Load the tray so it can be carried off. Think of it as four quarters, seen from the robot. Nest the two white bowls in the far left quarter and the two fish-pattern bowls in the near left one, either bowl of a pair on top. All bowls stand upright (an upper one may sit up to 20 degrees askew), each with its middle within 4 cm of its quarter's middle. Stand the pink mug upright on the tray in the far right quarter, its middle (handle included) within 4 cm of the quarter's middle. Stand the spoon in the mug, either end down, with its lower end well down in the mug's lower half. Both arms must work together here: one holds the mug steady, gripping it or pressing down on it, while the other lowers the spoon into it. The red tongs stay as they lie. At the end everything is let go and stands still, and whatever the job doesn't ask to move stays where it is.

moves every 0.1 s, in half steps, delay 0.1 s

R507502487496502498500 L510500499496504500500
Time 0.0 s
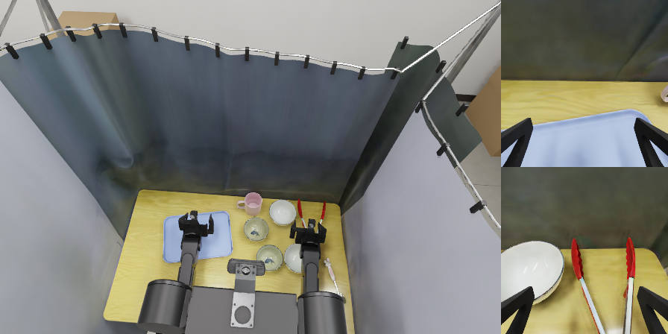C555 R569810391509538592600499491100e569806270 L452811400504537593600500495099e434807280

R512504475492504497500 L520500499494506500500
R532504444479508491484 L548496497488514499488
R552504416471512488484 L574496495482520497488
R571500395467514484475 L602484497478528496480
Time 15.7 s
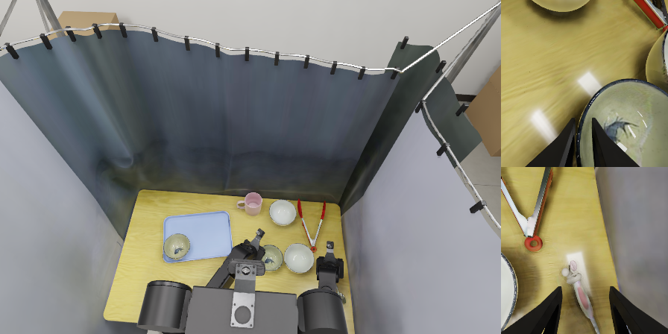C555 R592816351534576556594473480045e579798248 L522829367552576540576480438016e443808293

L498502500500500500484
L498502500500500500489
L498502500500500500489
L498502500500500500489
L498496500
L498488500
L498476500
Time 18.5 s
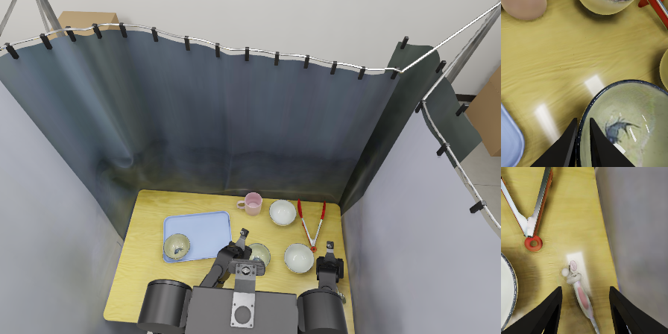C555 R592816351534576556594473480045e579798248 L503820364543576549586480454012e434807284

L360474478500462500490
L358474480500460502490
L360474480500460502490
L360476478500462502490
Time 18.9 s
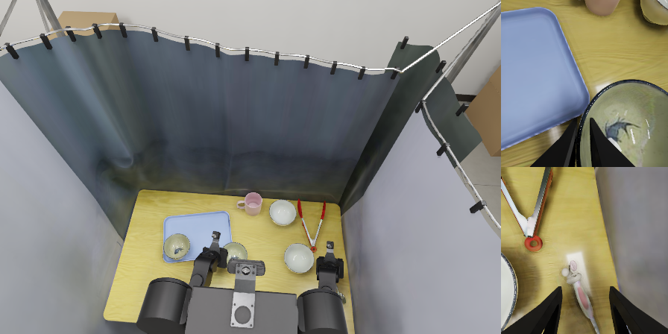C555 R592816351534576556594473480045e579798248 L477815361529576559595481477012e425803269

L358476478500462502490
L355476484500460502490
L355476488500460504490
L356476502500460504490
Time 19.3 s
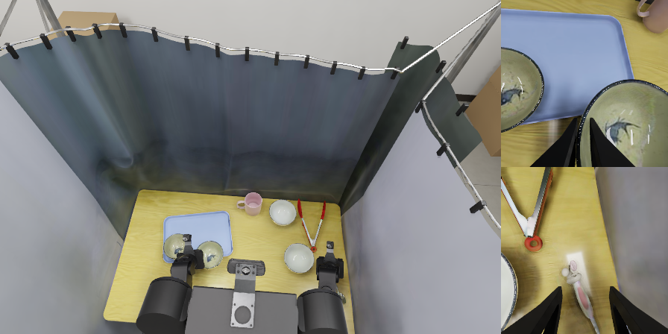C555 R592816351534576556594473480045e579798248 L451811358514576564598480502012e417797259

L358476512500462504490
L374484529500466504490
L389494544500470504490
L413526540498476502490
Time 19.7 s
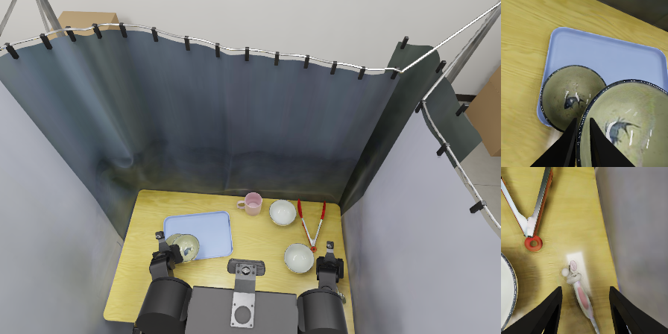C555 R592816351534576556594473480045e579798248 L428806361499575566595480524012e412794258

L430554527496480502490
L453574509492488501490
L470578502492492499490
L480560495494492500490
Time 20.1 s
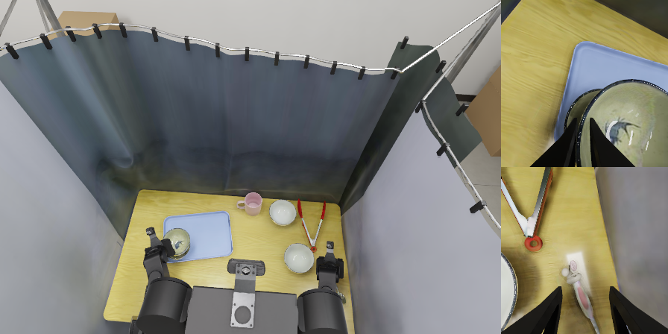C555 R592816351534576556594473480045e579798248 L418812368493574567593481532012e411795262

L487550489494494498490
L495534488494496498490
L493526486494496498490
L493520488494496498490
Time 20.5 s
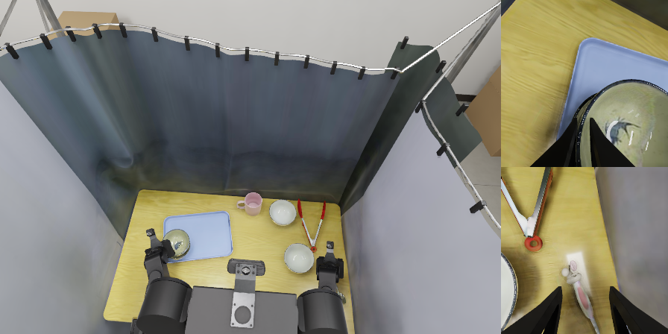C555 R592816351534576556594473480045e579798248 L417817368492574567593481533012e412795261

L493520488494496498490
L493520488496496498520
L493520488496496498520
L493516488496496498518
L495512492
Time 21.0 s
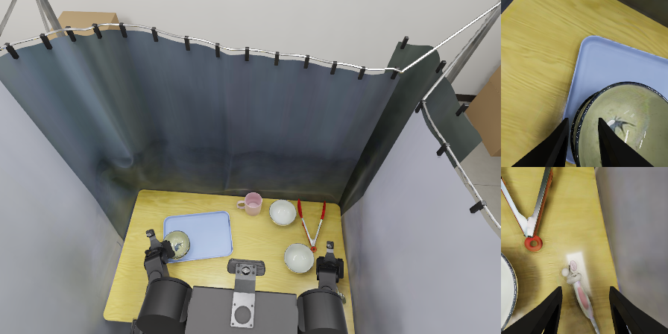C555 R592816351534576556594473480045e579798248 L417818368491574566592481534029e412796261

L498508496
L498504498
hold
hold
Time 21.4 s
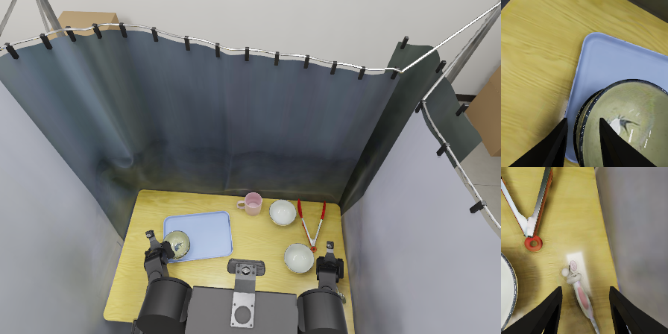C555 R592816351534576556594473480045e579798248 L416819367491575565592481535031e413796260

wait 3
L498488498
L496476498
L500456502502504502500
L504438506506508504500
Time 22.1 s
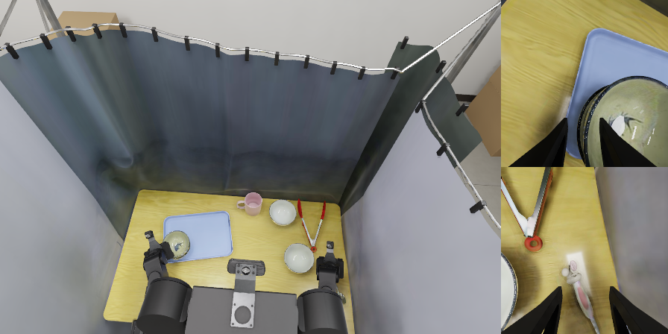C555 R592816351534576556594473480045e579798248 L416819366492577563591480536031e413796260

L533436518511520509500
L558442524511530511500
L606460531511546511500
L629468537513556513500
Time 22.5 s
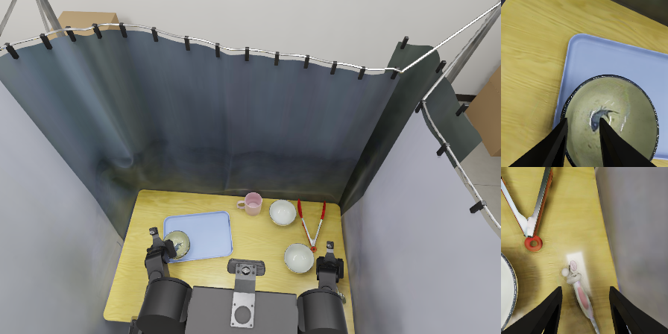C555 R592816351534576556594473480045e579798248 L423812367497576565596484523031e410795263

L639482537513558511500
L633486537513556513500
L633494535511556513505
L631502535509556513505
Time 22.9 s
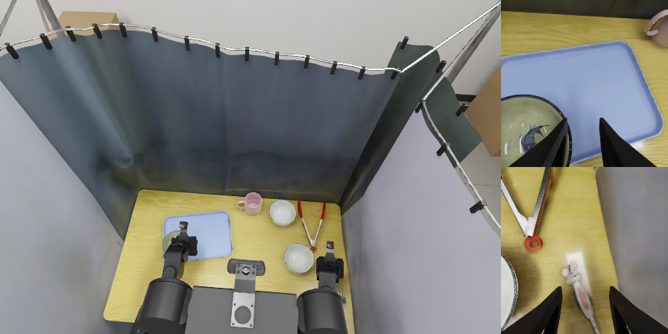C555 R592816351534576556594473480045e579798248 L450810373518571568598491484031e409797273

L629506533509554513500
L627508533509554513500
L628508531507554514500
L629508533509554513500
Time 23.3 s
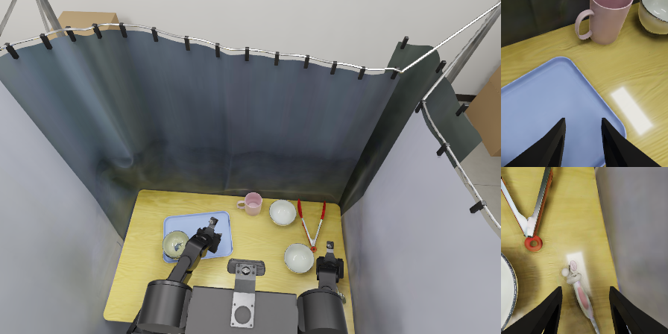C555 R592816351534576556594473480045e579798248 L476811379538569562585500448035e411799290

L633508533509554513500
L634510531507554514500
L634510531507552514505
L635510533509552511505
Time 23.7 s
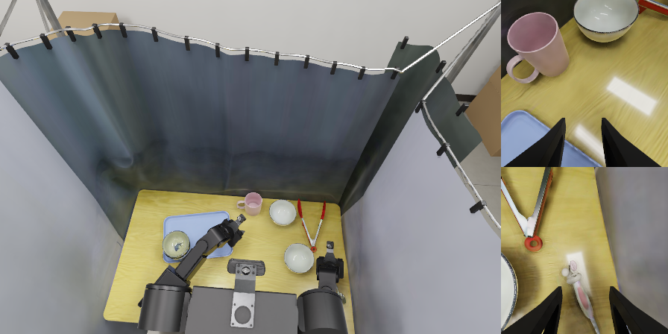C555 R592816351534576556594473480045e579798248 L501812385552570549559511420036e418798312

L632512529507552512500
L626514529505550514500
L610512529505544514500
L598512525505540512500
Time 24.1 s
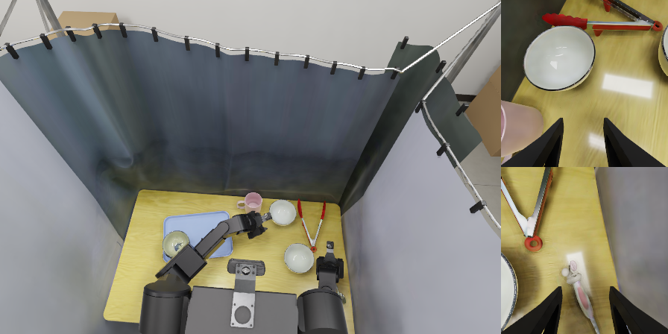C555 R592816351534576556594473480045e579798248 L530813391563572530523520405039e432791336

L571512517505530510500
L551514517503522510500
L535512512503516508500
L527508512503512508500
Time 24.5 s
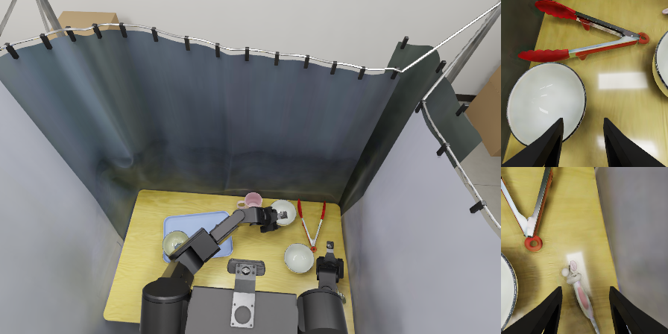C555 R592816351534576556594473480045e579798248 L541814393565573520506521403039e442785347

L516502505502508506500
L506500502
hold
hold
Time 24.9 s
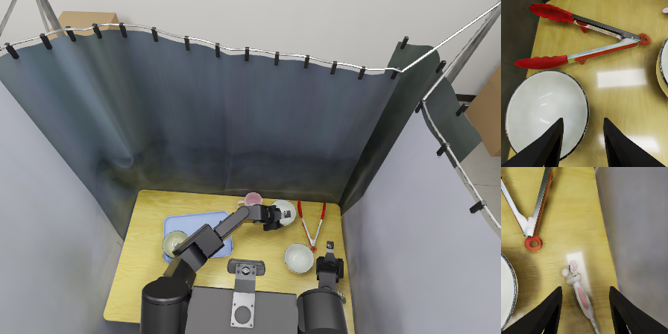C555 R592816351534576556594473480045e579798248 L543815394564574518503522402039e445782350

hold
L504510502
L508518505
L517538509
L525550508
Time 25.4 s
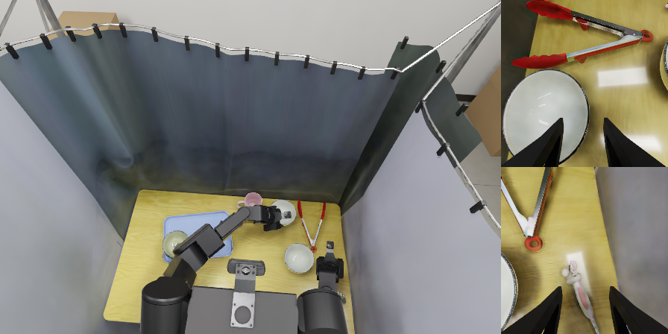C555 R592816351534576556594473480045e579798248 L544817395564575519502523403039e446782350

L524552506
L519548509
L513534509
L509522507
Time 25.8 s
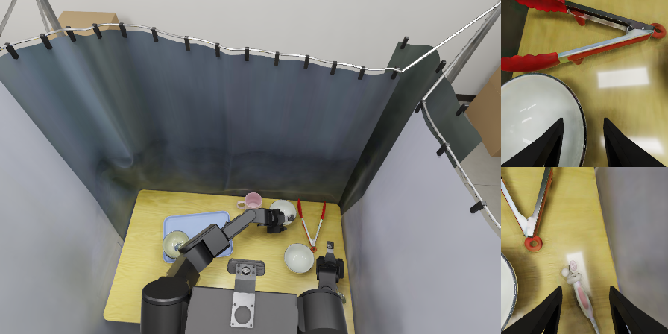C555 R592816351534576556594473480045e579798248 L549827396564575518501522402039e451782351

L504508504
hold
L502498502502500500479
L502498502502500500479
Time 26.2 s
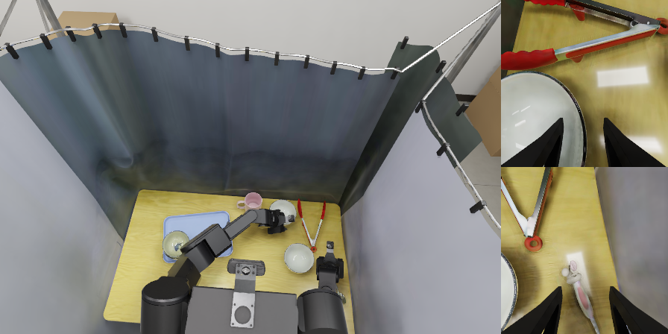C555 R592816351534576556594473480045e579798248 L549829396564575518501522402034e452781351

L502498502502500500488
hold
hold
hold
L502498500500500500484
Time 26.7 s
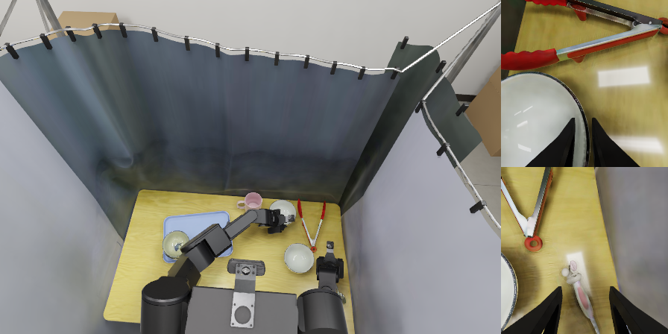C555 R592816351534576556594473480045e579798248 L549829397563575518502523403016e452781351

L502498500500500500484
L502498500500500500492
L502500498500500500492
L502498498500500500492
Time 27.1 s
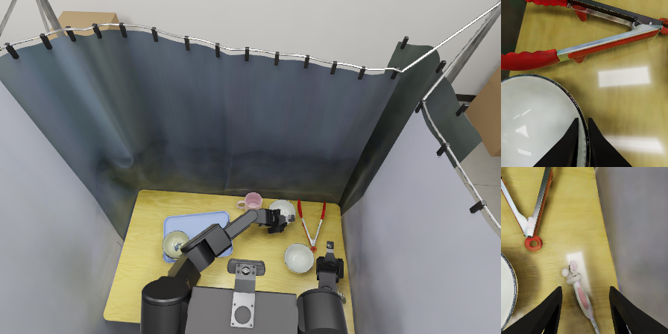C555 R592816351534576556594473480045e579798248 L549828397564575519502523403009e452781351

L502492498
L502486498
L500476500
L502466502
L502464504e487490511
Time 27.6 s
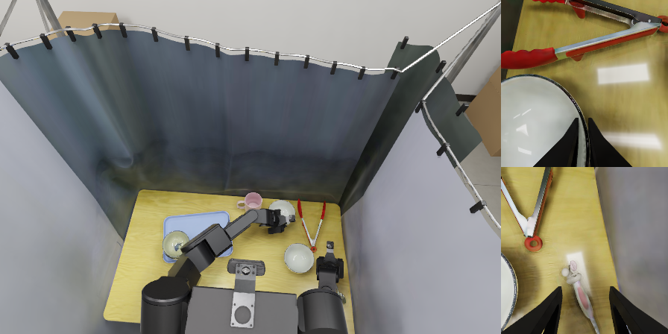C555 R592816351534576556594473480045e579798248 L549828396561577518501522402009e452781352

L501466508502500494492e487488511
L493476513
L487488511
L487492509
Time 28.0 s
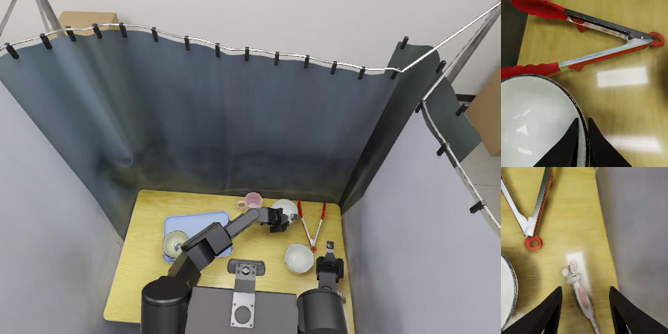C555 R592816351534576556594473480045e579798248 L551824396563576518501522402009e452780353

L489492509
L491492509
L491492509
L491492509
L496492506
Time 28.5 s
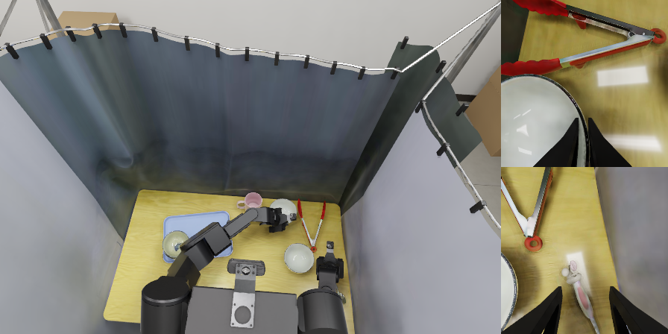C555 R592816351534576556594473480045e579798248 L550824396563576518501522402009e452780353

L500494504
hold
hold
hold
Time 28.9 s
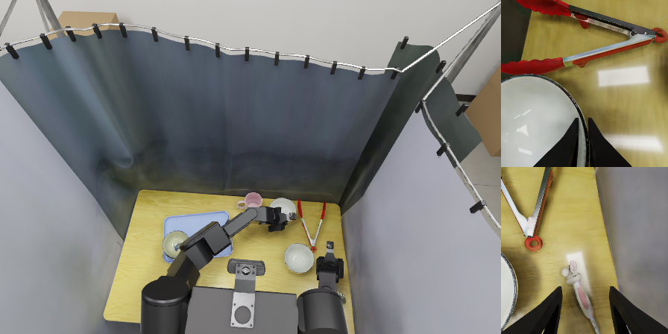C555 R592816351534576556594473480045e579798248 L549823397563575518501522403009e451780352

L491498489500496500492
L483496479500492500492
L460496449500484498492
L439502426498476498492
L416494412498468496492
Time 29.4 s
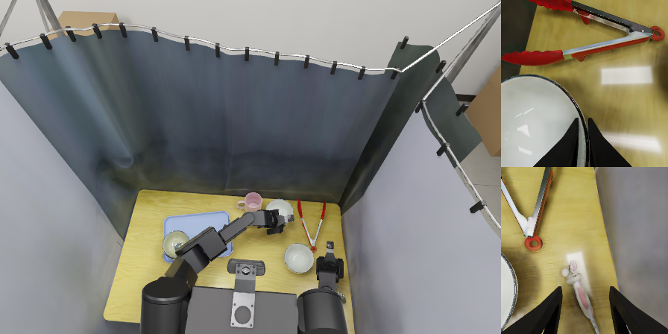C555 R592816351534576556594473480045e579798248 L542823390560576526512523403009e444787344

L404480416500460496492
L394468441504454494492
L385466458504452494492
L377470490502448496492
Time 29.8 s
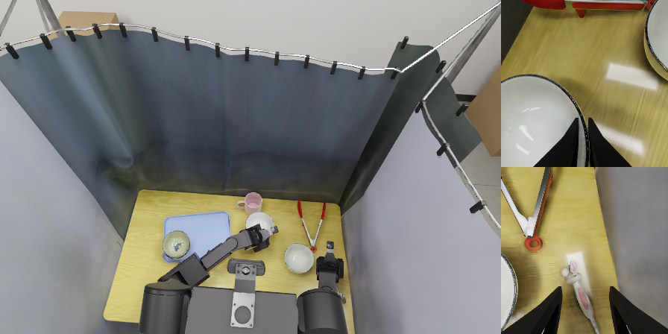C555 R592816351534576556594473480045e579798248 L524821379550576541539522411009e431797325

L374472511502446498492
L378476532502444500492
L378478538502444500492
L377482545500444500492
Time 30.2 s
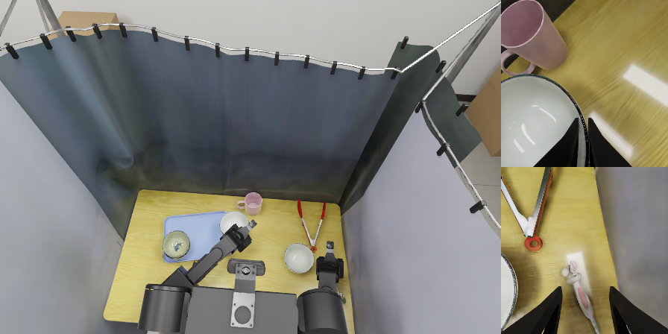C555 R592816351534576556594473480045e579798248 L500815382531575558570523432009e422800312

L373486545500444500492
L371486547500444502492
L371488545498444502492
L371492547498444502492
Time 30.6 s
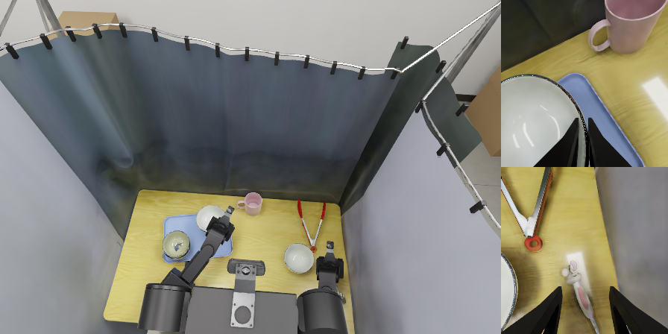C555 R592816351534576556594473480045e579798248 L476811392507575566591523464009e421800308

L371498549498444502492e514506499
L379516550498446502492e522508502
L391532544496446498492
L422562531494460498492
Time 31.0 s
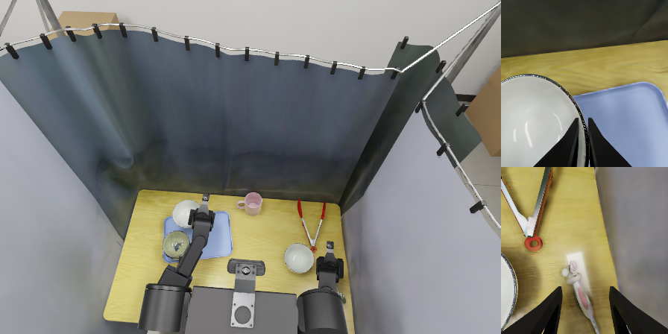C555 R592816351534576556594473480045e579798248 L452808402481573565597524501009e422801308

L439580522494472500492
L466586506492484501492
L486584497490490501492
L497566490492494499492
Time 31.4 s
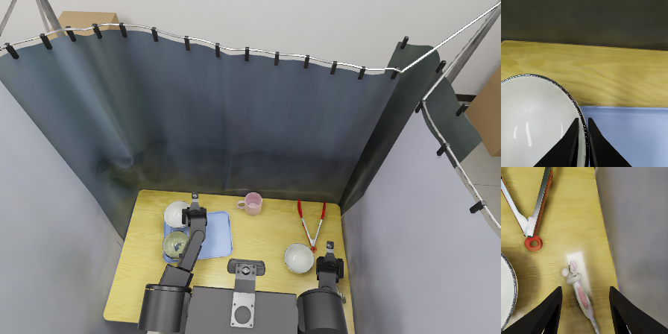C555 R592816351534576556594473480045e579798248 L441818407471573562596524517009e424801309

L501554488492498499492
L499538488494498500492
L497526490494498500492
L499522490494498498492
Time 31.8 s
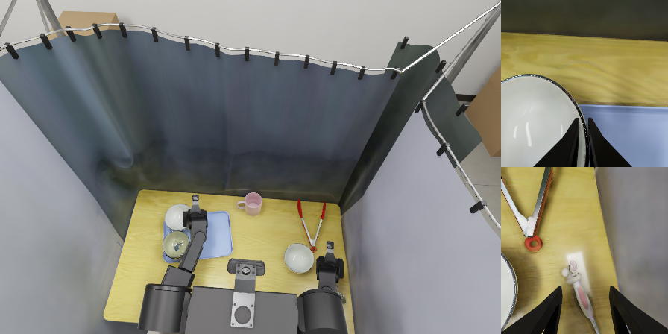C555 R592816351534576556594473480045e579798248 L441823407471573561596524518009e426802308

L499520490
L499520490494498500523
L501520490494498500523
L501516492496498500519
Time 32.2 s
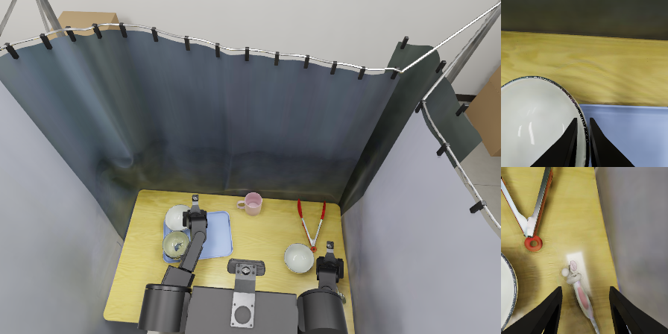C555 R592816351534576556594473480045e579798248 L441824407471574561596524518028e426802308

L500514494
L500512494
L498508496
L500504498
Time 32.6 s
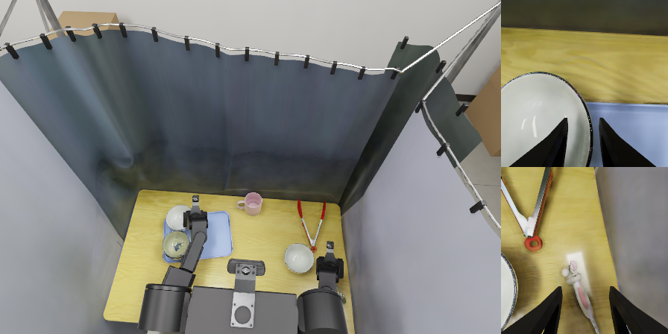C555 R592816351534576556594473480045e579798248 L441825406470574560595524518030e426802307

hold
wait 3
L504488500
L506474500
L520454503502504498500
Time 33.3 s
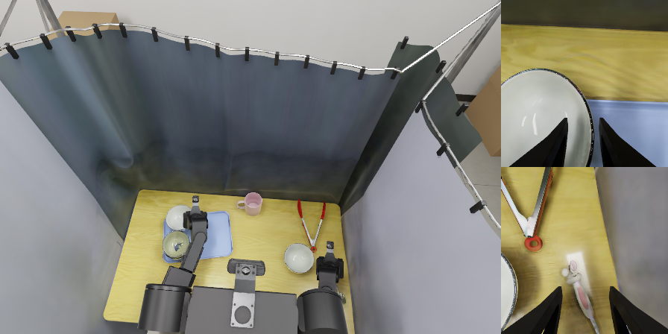C555 R592816351534576556594473480045e579798248 L441826405469576558595525518030e426802307

L532434504506508496500
L570432497505520492500
L603438489503532490500
L635456475501540484500
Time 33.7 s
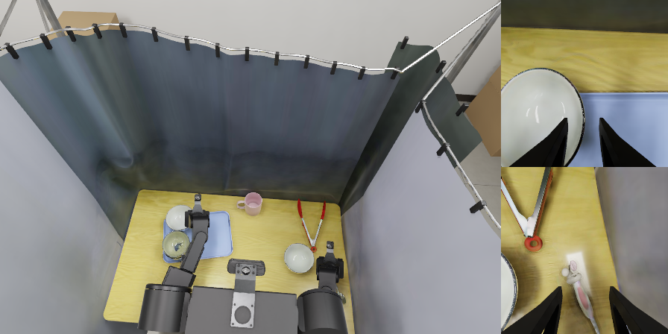C555 R592816351534576556594473480045e579798248 L447819403475578557597522512030e427802308

L644466466501544482500e536510492
L643478458499544482505e539512489
L643488452497542480505
L641490454497544482505
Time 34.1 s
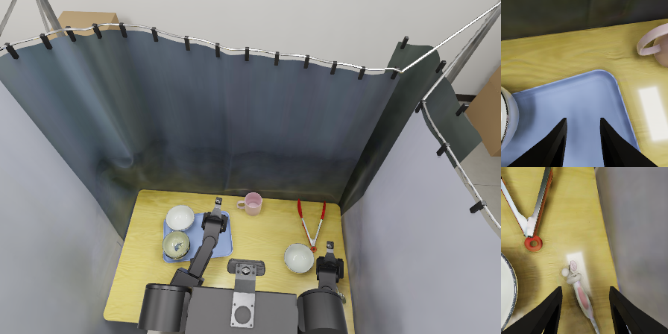C555 R592816351534576556594473480045e579798248 L473816397501581559598510484033e433804307

L639488456497544484500
L639488454497544484500
L641488454497546482500
L637490456495544482500
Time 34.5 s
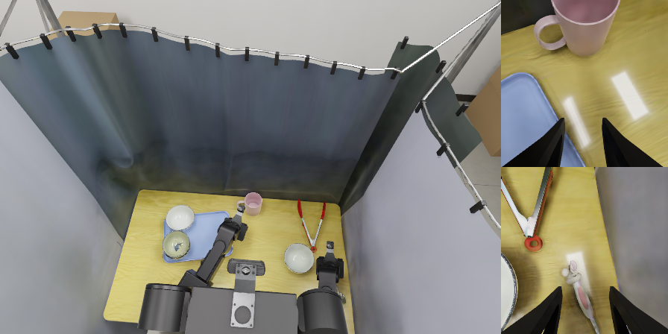C555 R592816351534576556594473480045e579798248 L500816387527582550590498456036e440805307

L635492459495542484500
L636494461495542486505
L633496459495544486505e534486552
L618498464495538488500e526484554
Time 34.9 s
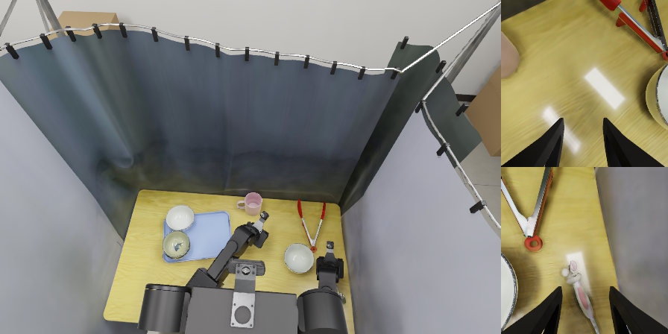C555 R592816351534576556594473480045e579798248 L526815378550579535572484433039e448805311

L596502471499534492500
L580502472497526492500
L566502475498522496500
L547498485498516496500e505484542
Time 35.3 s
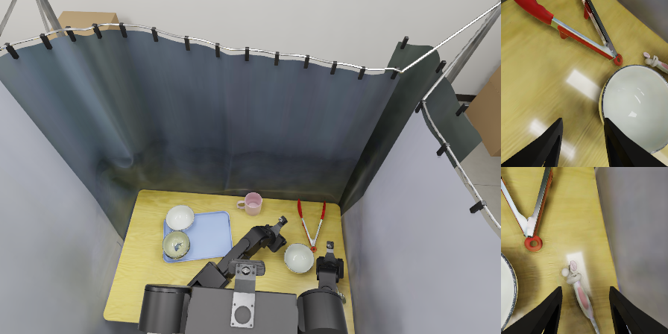C555 R592816351534576556594473480045e579798248 L545815372562576521555477419040e453802319

L532496492500512498500e495482542
L510500499504508502500
L494510502
L490512501
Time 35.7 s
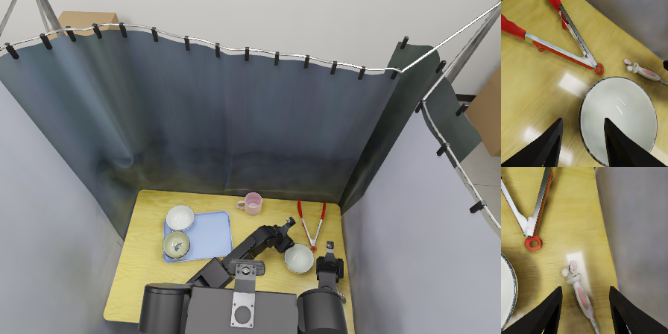C555 R592816351534576556594473480045e579798248 L551813371565574518550475417040e455801323

L490508499
L490508499
L490508501
L494504500
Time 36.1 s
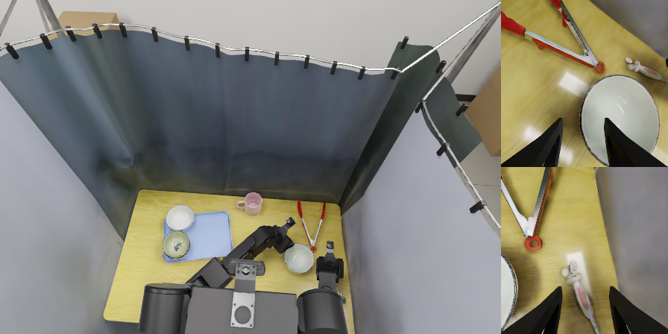C555 R592816351534576556594473480045e579798248 L550814371565574517550476417040e455801323

hold
hold
hold
hold
